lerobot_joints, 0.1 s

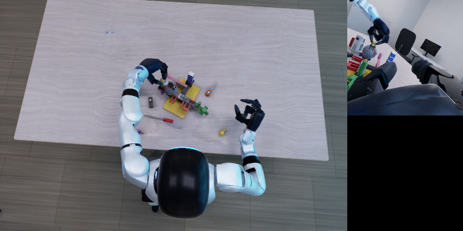R joints 1 -43 10 6 27 -37 -34, 280 -230 190, 63 77 13, 63 -60 50, 23, tips -17 74 127, -15 104 125, -51 51 53. L joints -84 31 -96 79 -41 -26 -21, 395 90 128, -32 -39 -86, 84 -53 -7, 16, tips 1 71 125, 2 94 130, 43 43 56. Camera 31 27 996, 23 1 -97, 3 -100 0
{"right_j1.pos": 0.6, "right_j2.pos": -43.2, "right_j3.pos": 9.8, "right_j4.pos": 6.2, "right_j5.pos": 27.0, "right_j6.pos": -37.1, "right_j7.pos": -34.4, "right_grip.pos": 24, "right_thumb_x.pos": -16.7, "right_thumb_y.pos": 74.5, "right_thumb_z.pos": 126.9, "right_index_x.pos": -15.5, "right_index_y.pos": 104.4, "right_index_z.pos": 124.9, "right_middle_x.pos": -51.3, "right_middle_y.pos": 50.9, "right_middle_z.pos": 53.5, "left_j1.pos": -83.7, "left_j2.pos": 31.2, "left_j3.pos": -96.3, "left_j4.pos": 78.6, "left_j5.pos": -41.3, "left_j6.pos": -25.8, "left_j7.pos": -21.3, "left_grip.pos": 18, "left_thumb_x.pos": 1.0, "left_thumb_y.pos": 70.9, "left_thumb_z.pos": 125.1, "left_index_x.pos": 2.3, "left_index_y.pos": 94.2, "left_index_z.pos": 130.1, "left_middle_x.pos": 42.7, "left_middle_y.pos": 42.5, "left_middle_z.pos": 56.4}

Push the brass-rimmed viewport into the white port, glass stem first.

{"right_j1.pos": 0.6, "right_j2.pos": -43.2, "right_j3.pos": 9.8, "right_j4.pos": 6.2, "right_j5.pos": 27.0, "right_j6.pos": -37.1, "right_j7.pos": -34.4, "right_grip.pos": 28, "right_thumb_x.pos": -16.6, "right_thumb_y.pos": 75.2, "right_thumb_z.pos": 126.8, "right_index_x.pos": -15.4, "right_index_y.pos": 104.2, "right_index_z.pos": 124.8, "right_middle_x.pos": -51.3, "right_middle_y.pos": 50.9, "right_middle_z.pos": 53.4, "left_j1.pos": -84.6, "left_j2.pos": 35.1, "left_j3.pos": -97.4, "left_j4.pos": 69.6, "left_j5.pos": -40.4, "left_j6.pos": -21.8, "left_j7.pos": -17.5, "left_grip.pos": 0, "left_thumb_x.pos": 1.1, "left_thumb_y.pos": 70.9, "left_thumb_z.pos": 125.1, "left_index_x.pos": 2.4, "left_index_y.pos": 94.7, "left_index_z.pos": 130.3, "left_middle_x.pos": 42.7, "left_middle_y.pos": 42.5, "left_middle_z.pos": 56.3}
